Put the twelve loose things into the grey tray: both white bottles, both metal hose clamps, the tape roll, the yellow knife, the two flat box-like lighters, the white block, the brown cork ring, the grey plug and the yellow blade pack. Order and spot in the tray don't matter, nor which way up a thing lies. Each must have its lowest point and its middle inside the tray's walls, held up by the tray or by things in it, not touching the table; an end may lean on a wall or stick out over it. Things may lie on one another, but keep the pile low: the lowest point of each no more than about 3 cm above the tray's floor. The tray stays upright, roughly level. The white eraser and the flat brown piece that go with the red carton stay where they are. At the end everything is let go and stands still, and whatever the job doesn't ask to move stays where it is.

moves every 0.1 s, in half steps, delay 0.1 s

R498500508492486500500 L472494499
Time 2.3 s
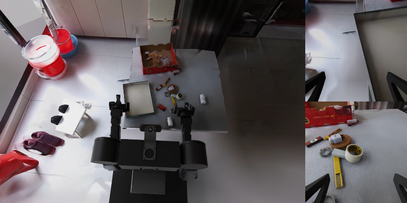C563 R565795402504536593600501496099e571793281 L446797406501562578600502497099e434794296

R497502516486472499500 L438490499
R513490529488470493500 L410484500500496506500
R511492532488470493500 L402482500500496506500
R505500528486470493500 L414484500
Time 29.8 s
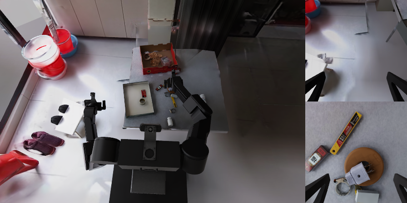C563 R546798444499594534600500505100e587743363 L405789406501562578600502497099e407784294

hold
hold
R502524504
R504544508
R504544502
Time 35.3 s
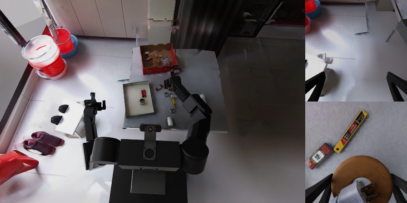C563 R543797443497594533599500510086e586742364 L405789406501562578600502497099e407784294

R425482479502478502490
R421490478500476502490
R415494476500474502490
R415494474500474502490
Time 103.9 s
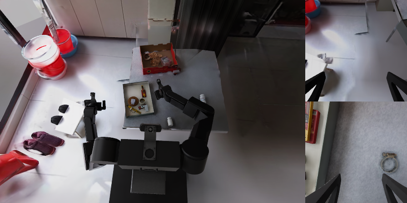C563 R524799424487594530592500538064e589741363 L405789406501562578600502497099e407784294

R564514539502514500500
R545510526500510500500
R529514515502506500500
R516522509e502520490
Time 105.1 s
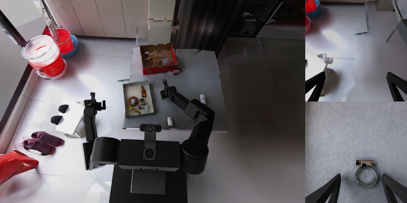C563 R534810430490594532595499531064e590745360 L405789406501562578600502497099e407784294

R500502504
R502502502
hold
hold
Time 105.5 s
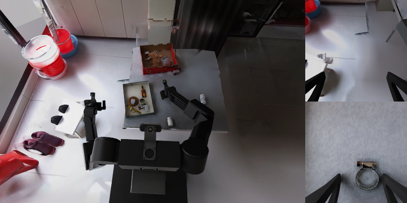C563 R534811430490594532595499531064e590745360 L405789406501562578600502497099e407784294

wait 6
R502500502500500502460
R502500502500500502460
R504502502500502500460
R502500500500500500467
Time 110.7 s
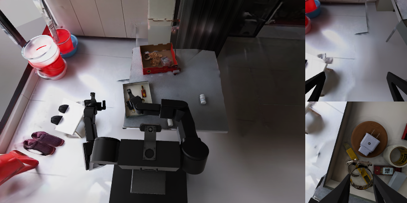C563 R470793398483593531589501546034e550743371 L405789406501562578600502497099e407784294

R491546488
R491548486
R489538486
R491530488
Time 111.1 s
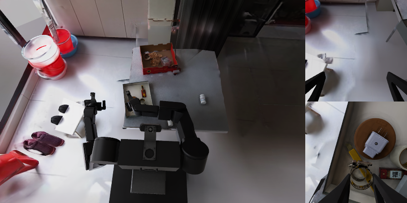C563 R468798397483593531589500546034e548746370 L405789406501562578600502497099e407784294

R496528490
R496530490
R496530490
R495526488
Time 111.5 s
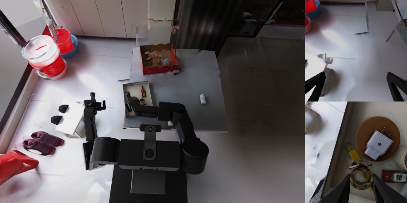C563 R468801398483593532589500546034e547747369 L405789406501562578600502497099e407784294

R497524488
R496522490
R496520490496498498514
R498518490496498498513
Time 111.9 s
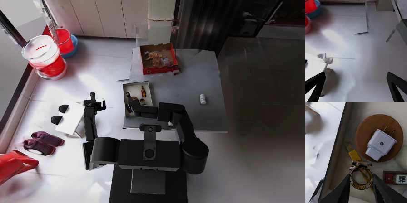C563 R468803397483593532589500546034e547748368 L405789406501562578600502497099e407784294

R497514488498500498512
R497514488
R495514488
R493512488
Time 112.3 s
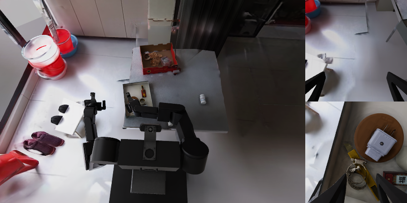C563 R468803397484594532589500546046e547748368 L405789406501562578600502497099e407784294

R498510492
R500506496
R502504500
hold
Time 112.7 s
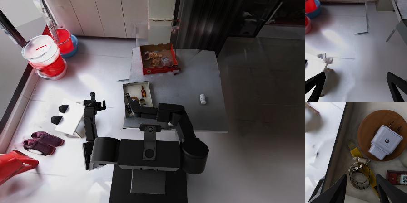C563 R467804396484594531589500546046e546749368 L405789406501562578600502497099e407784294

hold
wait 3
R510470504
R520438507
R539430516504502504500
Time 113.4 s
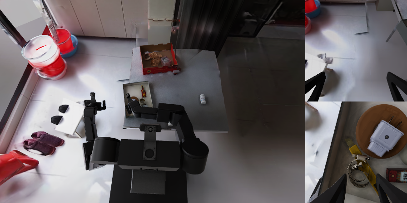C563 R468804395486595528589500545046e547749368 L405789406501562578600502497099e407784294

R559436527508504504500
R575466519504506502500
R575476519504506504500
R569476517506506506508
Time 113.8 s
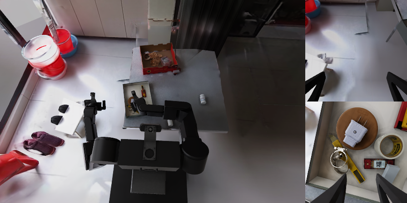C563 R480797397487594530590499543046e557744370 L405789406501562578600502497099e407784294

R567480515506508504508
R569486513506506504511
R569486515504506504508
R577488517504508504511
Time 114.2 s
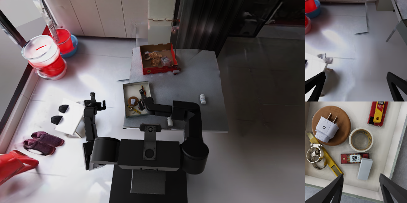C563 R494796400487593534592499539058e570744368 L405789406501562578600502497099e407784294

R575492513504508504508
R572494509502506504511
R573492511502506504508
R575492513502508504511
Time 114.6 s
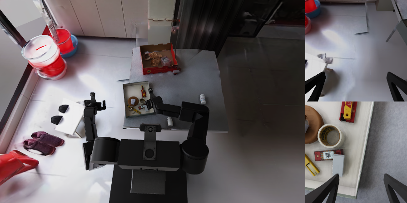C563 R508796403488592536594499534071e583744364 L405789406501562578600502497099e407784294

R575492513504508504508
R575492511504508504500
R575492511502508504500
R577492513502508502500
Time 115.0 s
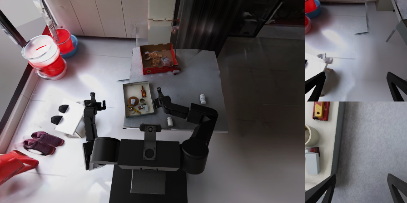C563 R523796405489592538595499530080e595743358 L405789406501562578600502497099e407784294

R577492513504508502500
R575492513504508504500
R577492511504508504500
R579492512504510502500
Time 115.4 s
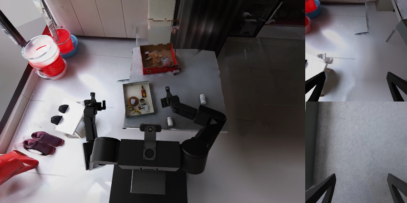C563 R537797407490591540597500526080e606741352 L405789406501562578600502497099e407784294

R579492512504510502500
R577492515504508502500e542498456
R581494514502510500500e540498456
R585496518504512500500
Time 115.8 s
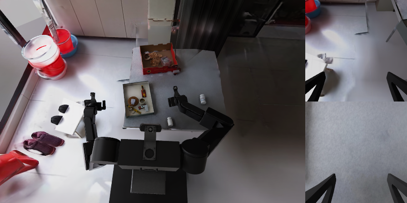C563 R550796408490590542597501523080e614740344 L405789406501562578600502497099e407784294

R587494520504512500500
R589492518504512500500
R587494516504510500500
R587496514504512500500
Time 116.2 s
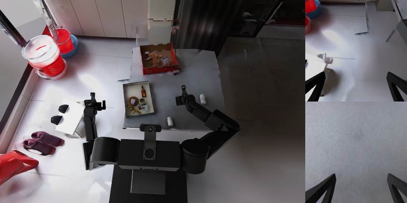C563 R564797411492589544598501518080e621738337 L405789406501562578600502497099e407784294

R589496516504512500500
R587494516504510500500
R591494518504512500500
R591494516504512500500e521494467
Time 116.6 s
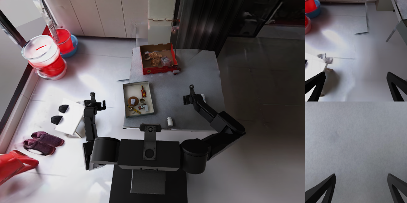C563 R579797414493588546599501513080e625735332 L405789406501562578600502497099e407784294

R591494516504512498500e519496469
R583494514504512500500
R573492513504510500500
R565490511504508500500
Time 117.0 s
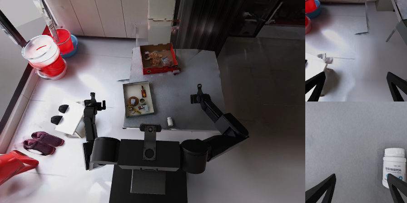C563 R593798416495588548600501508080e628734327 L405789406501562578600502497099e407784294

R540492506502506500500
R536492504502506498500
R530492507
R536490506502506500500
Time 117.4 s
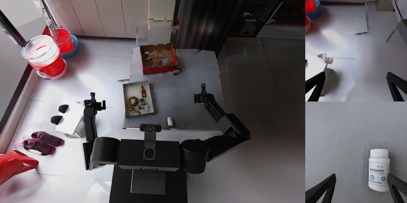C563 R599798417497587548600500507080e629733326 L405789406501562578600502497099e407784294

R534488506502508500500
R530486507504506500500
R526488507
R528488507
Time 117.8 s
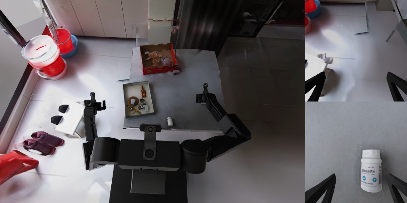C563 R602799417498587549600500504080e630732325 L405789406501562578600502497099e407784294

R530488507
R522486507
R516486505
R512484505
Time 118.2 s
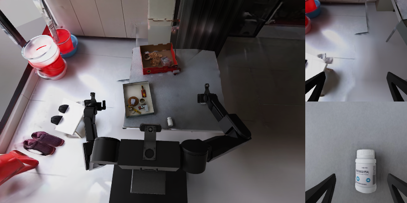C563 R605799417498587548600500504080e630732325 L405789406501562578600502497099e407784294

R512484505
R510484506
R510484506
R508488504
R504492504
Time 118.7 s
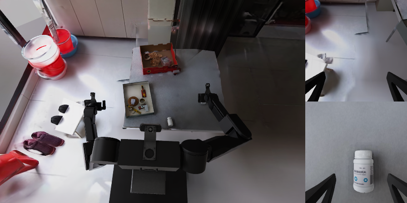C563 R606798418498587549600500503080e630732325 L405789406501562578600502497099e407784294

R500496502
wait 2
R498518500
R494540500
R496556498
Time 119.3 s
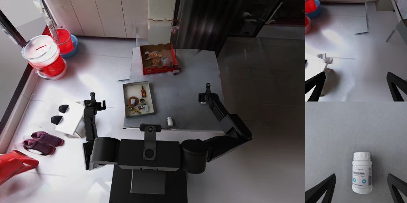C563 R607798419499586551600500502080e630732324 L405789406501562578600502497099e407784294

R490568494
R492554496
R496544494
R498532492
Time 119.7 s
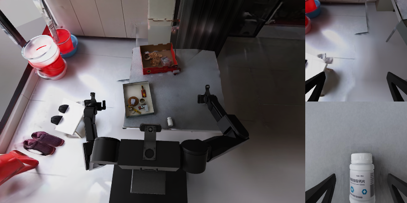C563 R607805420498586552600501502080e629735326 L405789406501562578600502497099e407784294

R492524492
R490520492
R488518493
R488518493
R488518493
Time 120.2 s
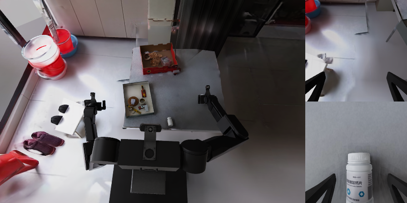C563 R608807419499586551600501501080e628736326 L405789406501562578600502497099e407784294

R490514494498498500460
R496508496498500500460
R500502498500500500460
R500502500500500500460
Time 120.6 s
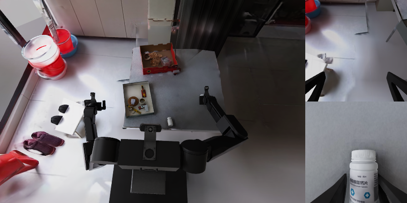C563 R607808419498586550600501502042e628737326 L405789406501562578600502497099e407784294

R500502500500500500463
R500502500500500500463
R500502498500500500463
R500482500
R500462500
